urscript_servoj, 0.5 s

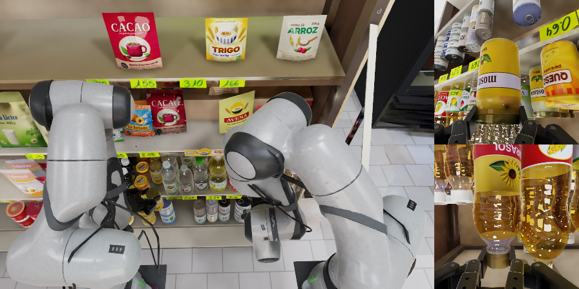R joints 49 51 2 -147 -128 82 14, 427 -143 -110, 100 -3 -8, 3 100 2, 30. L joints -1 54 16 -145 -132 100 3, 393 279 -227, 66 -54 -53, 63 78 -1, 54. Camera -197 34 872, 61 -2 -80, -3 -100 0
servoj([0.8529, 0.8872, 0.0283, -2.5738, -2.2277, 1.4247, 0.2443]) # right
rq_move(168) # right
servoj([-0.0235, 0.9475, 0.2832, -2.5279, -2.3073, 1.7466, 0.0561]) # left
rq_move(99) # left

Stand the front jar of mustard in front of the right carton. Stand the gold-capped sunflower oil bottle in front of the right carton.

servoj([0.8260, 0.8114, 0.2073, -2.5359, -1.8520, 1.4697, 0.1300]) # right
rq_move(255) # right
servoj([-0.0655, 0.7374, 0.2391, -2.7206, -2.3152, 1.7718, 0.1055]) # left
rq_move(214) # left
